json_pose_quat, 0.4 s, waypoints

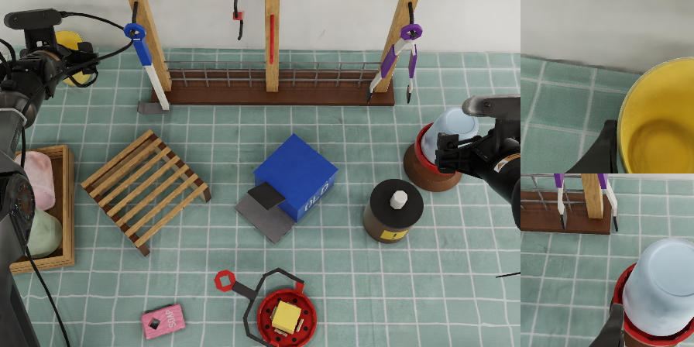R 362 -283 182, 71 3 -71, 5 -100 1, 76. L 594 378 61, 70 10 -71, 14 -99 0, 72. Camera -4 -1 862, 41 2 -91, 2 -100 -2
{"right": {"position": [0.362, -0.283, 0.182], "rotation": [0.005, -0.924, -0.024, -0.382], "gripper": 0.076}, "left": {"position": [0.594, 0.378, 0.061], "rotation": [0.026, -0.922, -0.066, -0.382], "gripper": 0.072}}

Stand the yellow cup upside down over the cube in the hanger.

{"right": {"position": [0.297, -0.235, 0.265], "rotation": [0.127, -0.899, 0.097, -0.408], "gripper": 0.082}, "left": {"position": [0.554, 0.356, 0.150], "rotation": [-0.008, -0.922, -0.094, -0.376], "gripper": 0.059}}
